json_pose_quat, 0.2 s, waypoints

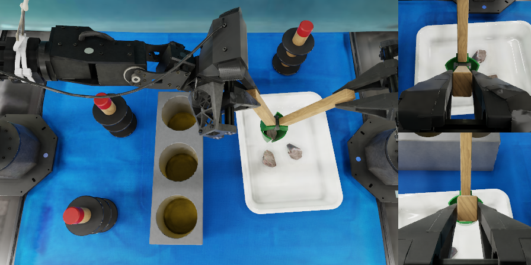R 54 -237 258, 0 85 -52, 100 0 2, 16. L 52 -89 261, 1 -85 -53, -100 0 -1, 16. Camera -136 -2 676, 29 1 -96, 2 -100 -1
{"right": {"position": [0.054, -0.237, 0.258], "rotation": [0.343, -0.612, -0.621, -0.351], "gripper": 0.016}, "left": {"position": [0.052, -0.089, 0.261], "rotation": [0.338, 0.617, -0.621, 0.346], "gripper": 0.016}}

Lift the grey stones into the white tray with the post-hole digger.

{"right": {"position": [0.060, -0.240, 0.226], "rotation": [0.326, -0.623, -0.627, -0.336], "gripper": 0.000}, "left": {"position": [0.056, -0.087, 0.230], "rotation": [0.325, 0.628, -0.624, 0.331], "gripper": 0.000}}
